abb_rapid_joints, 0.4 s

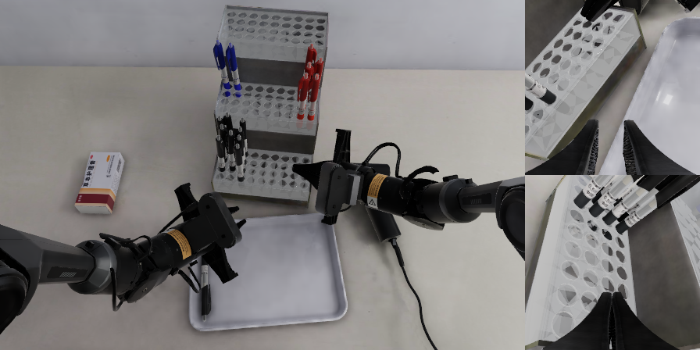R joints 14 127 -56 -57 -49 -24, 423 -36 75, 45 80 -38, 74 -11 66, 0. L joints -31 107 -28 13 -38 21, 320 77 76, 63 -53 -56, -77 -50 -39, 17. Camera 12 5 718, 52 4 -85, 4 -100 -2
T_ROB_R: MoveAbsJ [14.0,127.2,-56.4,-57.0,-49.4,-23.9], vmax, fine, tool0;
T_ROB_R: g_MoveTo 0.0;
T_ROB_L: MoveAbsJ [-31.3,106.7,-28.4,13.0,-38.4,21.1], vmax, fine, tool0;
T_ROB_L: g_MoveTo 17.4;

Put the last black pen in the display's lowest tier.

T_ROB_R: MoveAbsJ [14.0,127.7,-56.0,-57.5,-48.6,-23.4], vmax, fine, tool0;
T_ROB_L: MoveAbsJ [-35.2,102.4,-30.6,14.3,-25.4,36.4], vmax, fine, tool0;
T_ROB_L: g_MoveTo 16.7;
